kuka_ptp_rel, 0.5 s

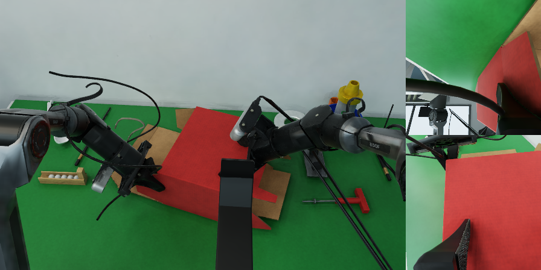R joints 23 102 -64 59 36 -88, 353 -34 141, 28 65 -70, 92 -38 1, 100. L joints -2 112 -66 -50 65 -54, 317 133 80, -12 -68 -72, 99 -17 0, 4. Camera -196 11 752, 71 3 -70, 5 -100 0

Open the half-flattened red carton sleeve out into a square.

R: PTP_REL {A1 -2.74, A2 -0.67, A3 -4.81, A4 -4.14, A5 6.37, A6 2.34}
L: PTP_REL {A1 0.22, A2 -0.58, A3 0.97, A4 -0.54, A5 -0.82, A6 -0.24}
L: GRIP(0.0)
